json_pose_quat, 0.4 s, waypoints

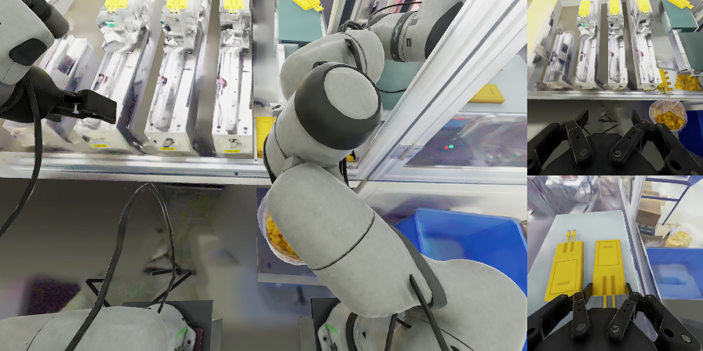R 595 -573 215, -7 -60 -80, -99 12 0, 69. L 349 290 381, 46 1 -89, -3 -100 -3, 88. Camera 49 0 719, 48 -3 -88, -2 -100 2
{"right": {"position": [0.595, -0.573, 0.215], "rotation": [0.240, 0.631, -0.707, 0.211], "gripper": 0.069}, "left": {"position": [0.349, 0.290, 0.381], "rotation": [0.011, -0.971, 0.018, -0.238], "gripper": 0.088}}

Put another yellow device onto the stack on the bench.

{"right": {"position": [0.593, -0.560, 0.261], "rotation": [0.241, 0.629, -0.709, 0.210], "gripper": 0.055}}
